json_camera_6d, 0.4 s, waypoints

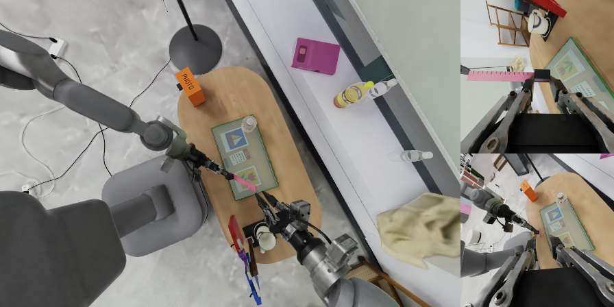R 93 125 489, -44 -47 77, 89 -15 42, 26. L -7 85 635, 74 48 47, -46 -14 88, 30. Camera 841, 0 -6 -100
{"right": {"position": [0.093, 0.125, 0.489], "rotation": [0.083, -0.871, -0.484, 0.893, -0.150, 0.424], "gripper": 0.026}, "left": {"position": [-0.007, 0.085, 0.635], "rotation": [-0.489, 0.864, -0.121, -0.461, -0.138, 0.877], "gripper": 0.030}}

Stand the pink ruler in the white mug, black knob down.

{"right": {"position": [0.075, 0.109, 0.514], "rotation": [0.089, -0.867, -0.491, 0.893, -0.148, 0.425], "gripper": 0.026}, "left": {"position": [-0.007, 0.085, 0.635], "rotation": [-0.491, 0.863, -0.121, -0.460, -0.139, 0.877], "gripper": 0.000}}
